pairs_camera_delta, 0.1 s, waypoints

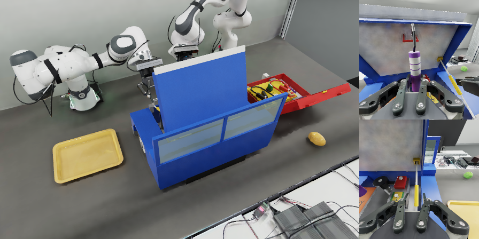R -109 -98 1176, 32 95 -1, -91 30 -29, 42. L 60 -171 1191, 21 84 -50, -98 15 -15, 30. Camera 1077, 0 -70 -71

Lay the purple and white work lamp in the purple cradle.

R: position x=-1 y=+0 z=-1 rotation rx=+0.1 ry=+0.2 rz=-0.3 grip=+1 | L: position x=+28 y=-36 z=+32 rotation rx=+5.1 ry=+2.4 rz=-7.3 grip=-30
